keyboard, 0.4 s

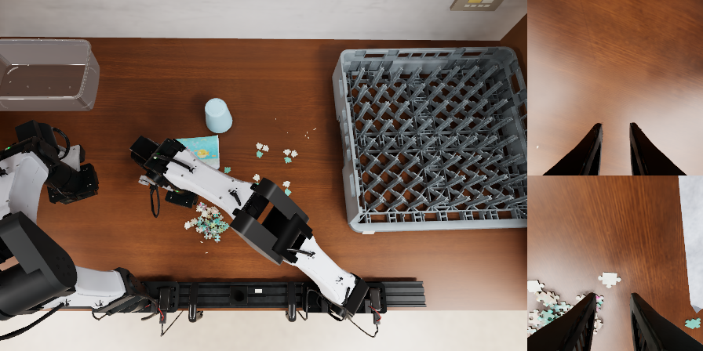R -174 847 222, 0 100 1, 27 -1 96, 29. L -423 814 214, -1 100 0, 94 1 34, 24. Camera 885, 1 95 30, 100 -1 0

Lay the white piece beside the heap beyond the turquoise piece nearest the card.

R> d2 f10 s2 z6 L> x1
